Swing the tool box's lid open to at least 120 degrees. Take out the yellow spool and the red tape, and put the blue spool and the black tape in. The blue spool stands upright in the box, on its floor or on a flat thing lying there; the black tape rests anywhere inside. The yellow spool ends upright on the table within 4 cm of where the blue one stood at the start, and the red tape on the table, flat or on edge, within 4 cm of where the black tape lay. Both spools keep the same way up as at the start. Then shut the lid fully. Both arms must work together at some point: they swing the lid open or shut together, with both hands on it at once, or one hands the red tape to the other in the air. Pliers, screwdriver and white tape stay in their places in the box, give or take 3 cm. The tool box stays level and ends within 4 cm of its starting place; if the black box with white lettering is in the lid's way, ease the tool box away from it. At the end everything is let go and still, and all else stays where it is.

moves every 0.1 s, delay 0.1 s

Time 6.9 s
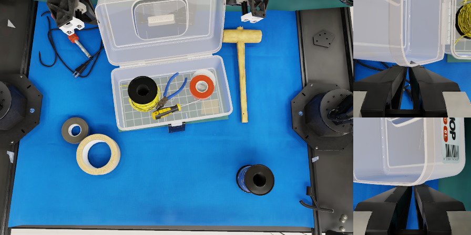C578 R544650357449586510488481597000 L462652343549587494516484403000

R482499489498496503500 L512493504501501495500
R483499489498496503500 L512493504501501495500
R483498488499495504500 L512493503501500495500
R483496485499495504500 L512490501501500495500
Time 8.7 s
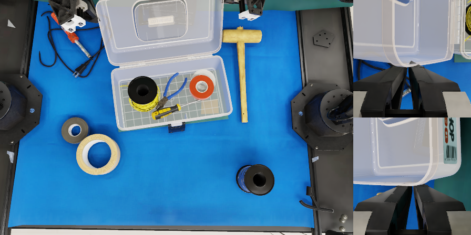C578 R544653360449586511488481597000 L462654346549587493516484403000

R521494499 L480496497501501496500
R524491499 L475497486502503497540
R525492501 L474499476503505499540
R517494499 L484500477502504500531
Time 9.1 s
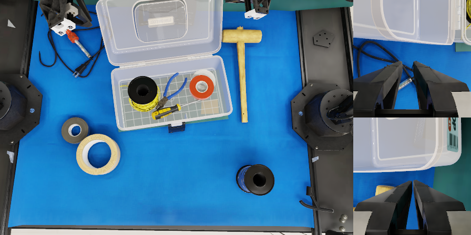C578 R548652360450586510487481597000 L455656344549587493513484402020

R510496497 L490503473503506503511
R506496497 L493506466503508505500
R505497497 L495507466503508505500
R506498497 L495507465503508505500
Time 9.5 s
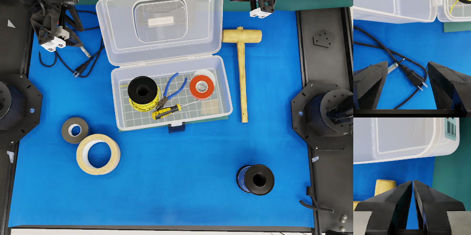C578 R550651360450586510487481597000 L451658334544589492506488401041

R504498498 L493509463504508506500
R503499500 L496505474503507504500
L496505475503507504500
L494508473503506505500
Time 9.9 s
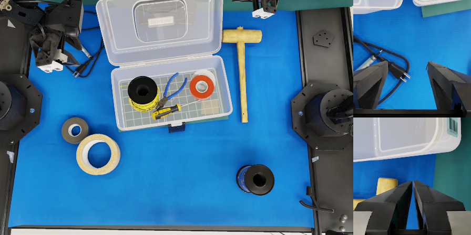C578 R551651360449585510487481597000 L449661324537593492498492400041

L494509467503508505500
L494510467503508505500
L494510470503507505500
L495510471502507505500
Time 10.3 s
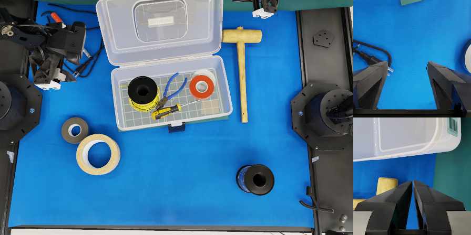C578 R551650360449585510487481597000 L447665314529595492491495401041

L495510472502507505500
L494510473502507506500
L495510473503507505500
L494511474503507505500
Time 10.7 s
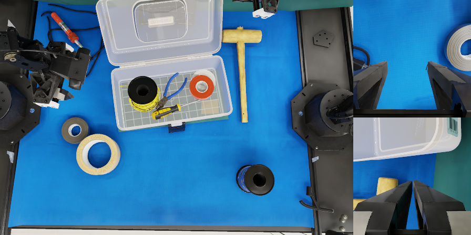C578 R551651360449585510487481597000 L445669304522597493483497401041

L495511474502507505500
L494512474502507506500
L494513474502507506500
L494513474502507506500
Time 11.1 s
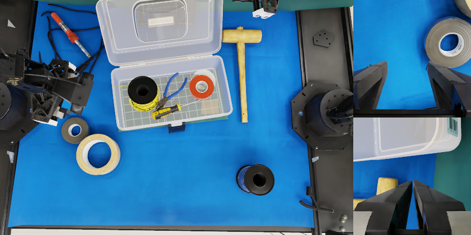C578 R551651360449585510487481597000 L444673295515599495476498403041

L494513473503507506500
L494514473503507506500
L496509482502505503500
L496508485501504503500
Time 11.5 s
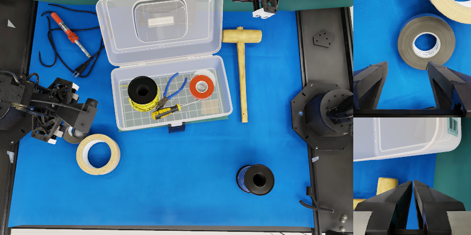C578 R551651360449585510487481597000 L442677286507600497468499405041

L496508485501503503500
L496508483501504503500
L497506486501504503500
L498504490501503502500
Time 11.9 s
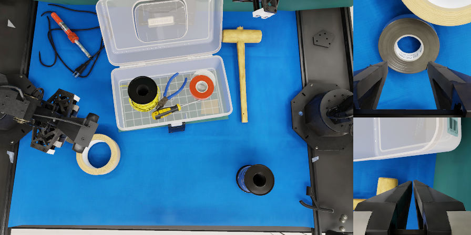C578 R551651360449585510487481597000 L440680281503600498464499407041

L500502490
L502501491500502500500
L502501490500502501500
L503500491
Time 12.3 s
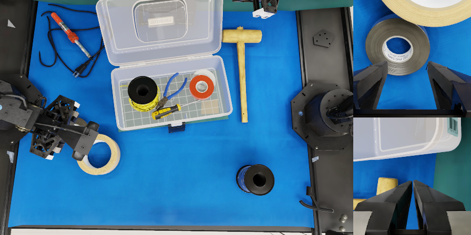C578 R551651360449585510487481597000 L439682278500600500461500408041

L503500490500501500500
L503499492
L504497494
L504497497
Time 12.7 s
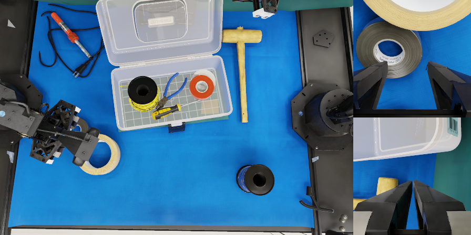C578 R551651360449585510487481597000 L438684276498600500460500408041

L504497498
L504497498
L503497497
L503497498
L502498499
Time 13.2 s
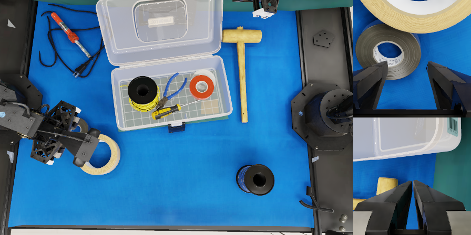C578 R551651360449585510487481597000 L439683275499600500460500408041

L501498500
hold
hold
hold
hold
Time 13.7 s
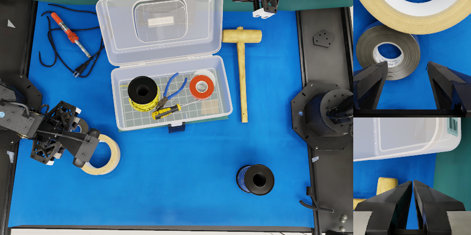C578 R551651360449585510487481597000 L439683275499600500460500408041

hold
L499507501
L497514502
L496519502
L494520503
L495518503
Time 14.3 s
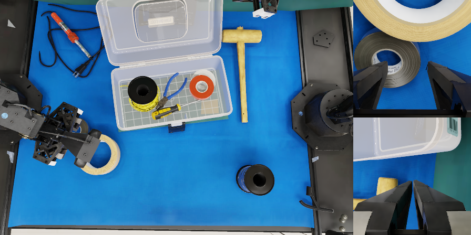C578 R551651360449585510487481597000 L440686275501600499460500408041

L495515502
L494514503
L494513503
L494513503
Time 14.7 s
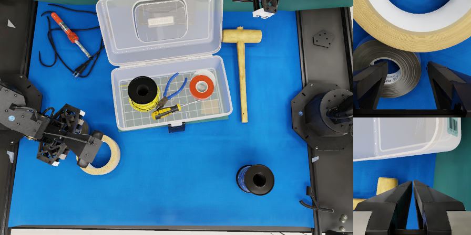C578 R551651360449585510487481597000 L440690275501600499460500408041

L494513503
L494510503
L494506503
L493505503
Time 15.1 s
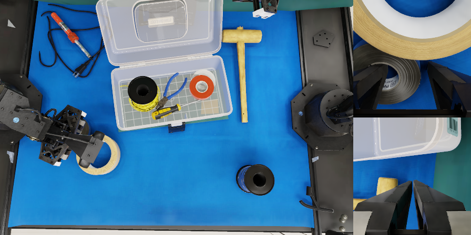C578 R551651360449585510487481597000 L440692275501600499460500408041

L493505503
L493505503
L493504503
L496503502
L497502501
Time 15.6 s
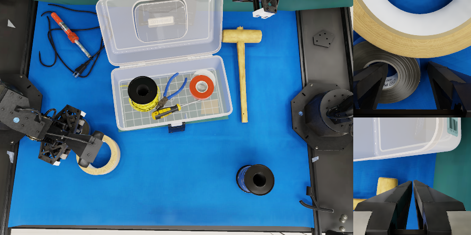C578 R551651360449585510487481597000 L439693275500600499460500408041

hold
hold
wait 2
R503501490500499499540 L500500500500500501460
R506503479500497497540 L500500500500500501460
